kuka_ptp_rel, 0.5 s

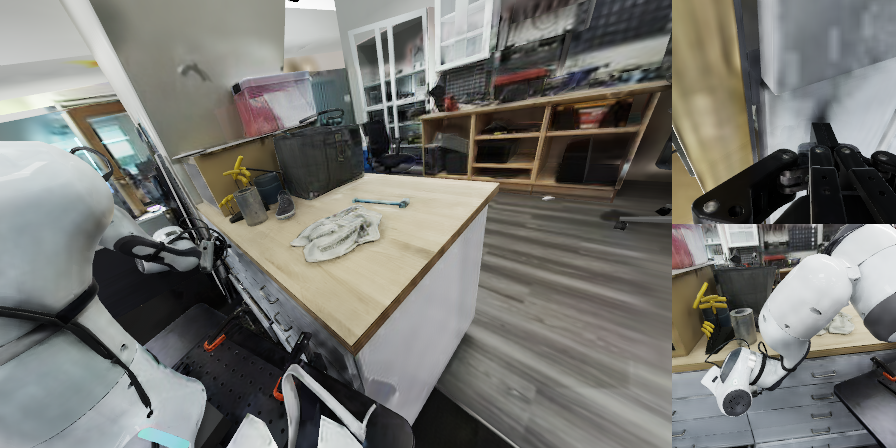R joints 83 83 -34 -70 -70 151 62, 611 -502 -84, 10 -89 -44, 16 45 -88, 2. Camera -361 -53 379, 52 -72 -47, -85 -47 -22

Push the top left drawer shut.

PTP_REL {A1 4.17, A2 -5.60, A3 1.82, A4 -6.49, A5 0.25, A6 -0.60, A7 0.55}
GRIP(69.0)
